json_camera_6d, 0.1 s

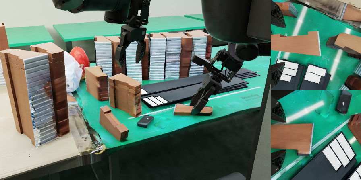R 235 84 1080, -49 77 41, 14 -40 91, 62. L -24 -98 1028, -13 84 53, 73 -28 62, 77. Camera 524, -1 -92 -40
{"right": {"position": [0.235, 0.084, 1.080], "rotation": [-0.861, -0.501, -0.082, 0.144, -0.396, 0.907], "gripper": 0.062}, "left": {"position": [-0.024, -0.098, 1.028], "rotation": [-0.670, -0.467, 0.577, 0.732, -0.280, 0.622], "gripper": 0.077}}

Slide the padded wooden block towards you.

{"right": {"position": [0.236, 0.084, 1.081], "rotation": [-0.861, -0.503, -0.077, 0.151, -0.396, 0.906], "gripper": 0.040}, "left": {"position": [-0.025, -0.098, 1.028], "rotation": [-0.669, -0.468, 0.578, 0.732, -0.280, 0.621], "gripper": 0.076}}
